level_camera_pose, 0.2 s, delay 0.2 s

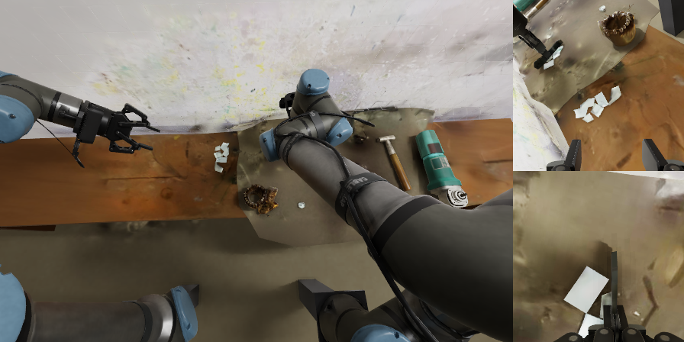R 145 714 368, 0 100 -1, 96 0 28, 5. L -308 555 293, 73 68 -3, -43 43 -79, 55. Camera 736, 1 95 33, 100 -1 0
R536679342500600499596500528005 L423639323573568497457543421055

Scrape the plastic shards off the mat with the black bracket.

R535678342500600500596500529000 L423639323573568497457543421056
